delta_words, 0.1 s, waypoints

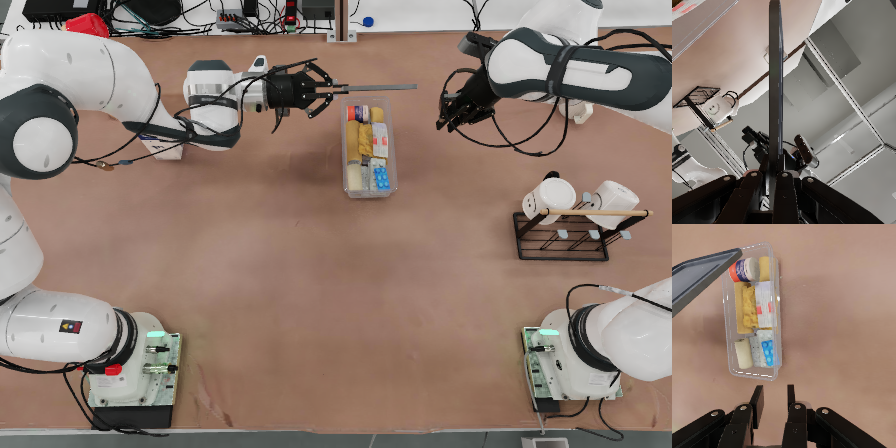R 239 781 540, -37 93 -1, 93 37 2, 26. L 3 756 622, 100 0 3, -2 -63 78, 10. Camera 1038, -2 93 36, 100 2 0

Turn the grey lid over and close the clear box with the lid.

R right 1 up 1 tipaway 0 close 1 L left 3 down 4 near 2 tipnear 15 close 10
